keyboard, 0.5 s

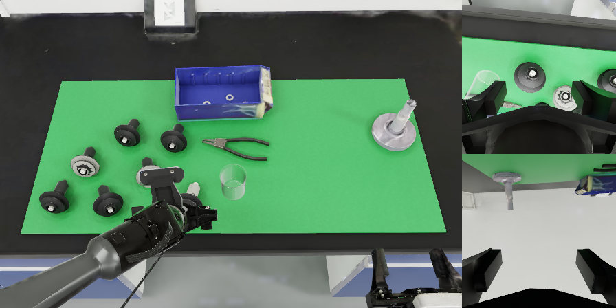R 288 672 183, -2 10 100, -100 -5 -1, 85. L -116 742 284, -3 91 42, -100 2 -10, 85. Camera 849, -1 87 50, 100 1 0

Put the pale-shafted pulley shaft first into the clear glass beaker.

L> d5 f24 w26 e13 l4
